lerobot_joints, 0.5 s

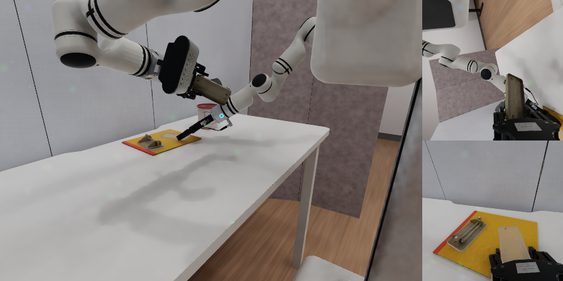R joints 50 129 30 23 -59 -22 -45, 506 -11 19, 78 27 -56, 33 -94 0, 61. L joints -29 -94 94 40 60 92 34, 332 109 219, 7 -96 -27, 21 28 -94, 47. Camera -87 619 287, 57 -76 -32, -80 -60 0
{"right_j1.pos": 50.3, "right_j2.pos": 129.0, "right_j3.pos": 30.4, "right_j4.pos": 22.5, "right_j5.pos": -59.0, "right_j6.pos": -22.5, "right_j7.pos": -45.4, "right_grip.pos": 98, "left_j1.pos": -29.2, "left_j2.pos": -93.6, "left_j3.pos": 94.5, "left_j4.pos": 39.9, "left_j5.pos": 60.4, "left_j6.pos": 91.5, "left_j7.pos": 34.2, "left_grip.pos": 76}

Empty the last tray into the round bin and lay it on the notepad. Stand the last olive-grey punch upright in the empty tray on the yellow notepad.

{"right_j1.pos": 40.4, "right_j2.pos": 113.9, "right_j3.pos": 31.3, "right_j4.pos": 52.3, "right_j5.pos": -41.3, "right_j6.pos": -22.6, "right_j7.pos": -68.4, "right_grip.pos": 100, "left_j1.pos": -8.5, "left_j2.pos": -109.2, "left_j3.pos": 93.1, "left_j4.pos": 49.8, "left_j5.pos": 57.6, "left_j6.pos": 79.3, "left_j7.pos": 36.8, "left_grip.pos": 6}
